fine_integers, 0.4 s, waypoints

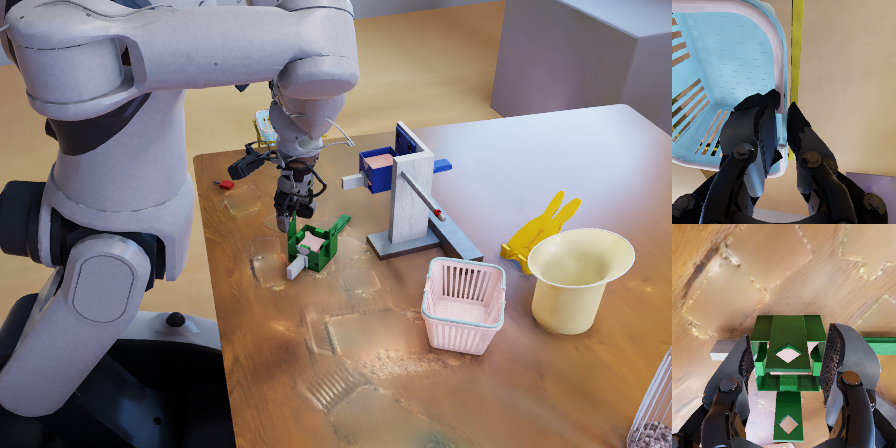R 233 58 73, -13 6 -99, 51 86 -1, 52. L 193 639 23, 6 -17 -98, -22 96 -18, 2. Camera 282 -989 822, 3 81 -59, 100 -3 0
23269,5794,7348,-7883,-28975,-435,5194,19274,63856,2343,-3524,30701,-2703,192

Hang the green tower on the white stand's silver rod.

23274,5787,7346,-7874,-28977,-428,5336,19524,63817,1577,-3447,30689,-2709,0
